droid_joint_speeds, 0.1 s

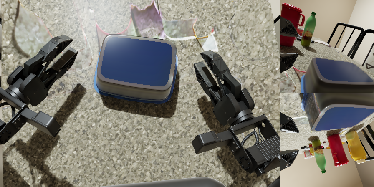R joints 29 -44 16 -122 44 8 -6, 410 -165 130, 89 41 -21, 32 -20 93, 39. L joints 14 46 -16 -108 -39 -14 1, 441 148 128, 77 -61 -18, -33 -15 -93, 39. Camera 145 4 894, 23 -3 -97, -1 -100 2

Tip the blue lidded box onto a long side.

[-0.07, -0.20, 0.17, 0.04, 0.53, 0.03, 0.02, 0.78, -0.17, 0.15, -0.15, -0.01, -0.52, -0.02, -0.02, 0.79]
